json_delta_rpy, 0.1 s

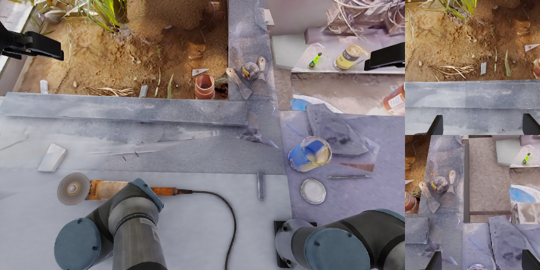R 374 -363 432, 48 2 -88, 0 -100 -2, 88. L 382 362 437, 48 3 -87, 0 -100 -4, 88. Camera 76 2 767, 37 3 -93, 4 -100 -1

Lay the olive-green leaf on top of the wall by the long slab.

{"left": {"position": {"x": 14.2, "y": -9.2, "z": -19.7}, "rotation": {"roll": -0.5, "pitch": 1.8, "yaw": 0.2}, "grip": 0.54}}
